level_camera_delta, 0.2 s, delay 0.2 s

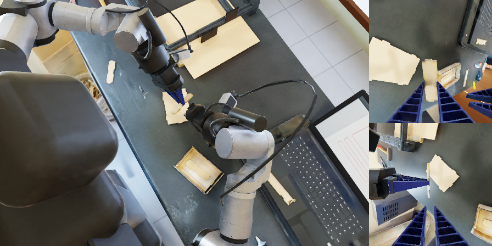R 11 883 289, -41 74 53, 59 66 -47, 16. L -12 930 355, 48 78 -41, 59 -63 -51, 23. Camera 1043, 0 96 29, 100 0 0

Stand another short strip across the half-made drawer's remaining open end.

R495506511503500504499 L503491499496499495495
